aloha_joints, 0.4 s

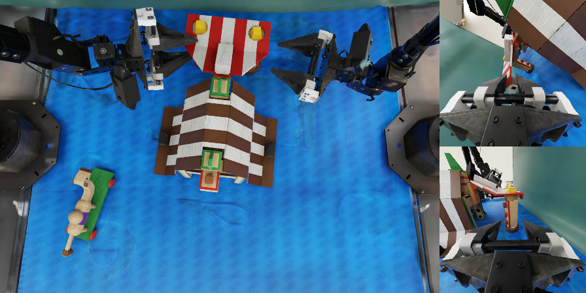R joints -43 31 61 -28 -92 0, 188 -127 67, 27 96 0, 96 -27 -1, 57. L joints 33 6 55 26 -54 51, 174 70 133, 21 -96 -17, -48 5 -88, 20. Camera -138 9 678, 20 0 -98, 1 -100 0
[0.578, 0.107, 0.965, 0.446, -0.943, 0.885, 0.31, -0.753, 0.536, 1.070, -0.483, -1.600, -0.006, 0.92]

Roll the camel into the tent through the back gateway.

[0.601, 0.063, 1.024, 0.465, -0.970, 0.890, 0.30, -0.752, 0.531, 1.071, -0.495, -1.604, -0.008, 0.94]
